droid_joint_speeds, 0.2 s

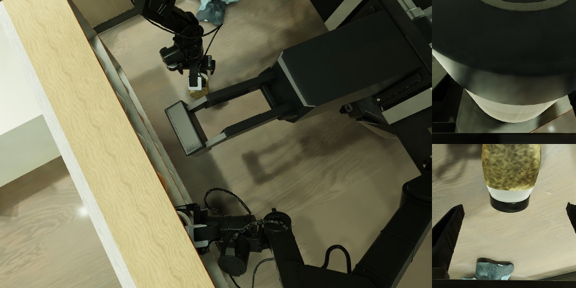R joints 9 85 -34 -34 -9 -59, 248 -294 131, 1 1 -100, 88 -47 1, 100. L joints -40 79 -52 -73 6 38, 510 147 357, 85 -38 -37, -41 -91 0, 86. Camera 382 118 1055, -8 -16 -98, -89 46 0

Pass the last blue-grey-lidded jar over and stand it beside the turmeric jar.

[-0.01, -0.01, -0.01, 0.04, 0.02, 0.00, 0.00, 0.03, 0.02, -0.05, 0.06, -0.01, -0.05, 0.34]
